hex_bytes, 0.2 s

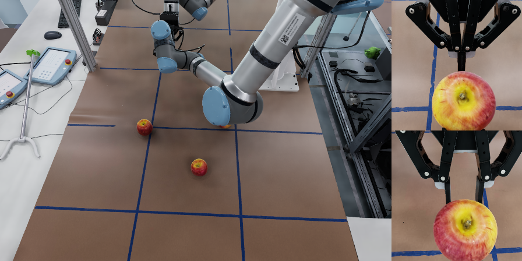R -127 880 1163, -3 87 -49, -100 0 6, 0. L -131 877 1067, 3 87 50, 100 -1 -5, 39. Camera 1006, 0 82 58, 100 0 0

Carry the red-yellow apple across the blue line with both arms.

77D7E27C2800800800FFF87B81E853800800800907
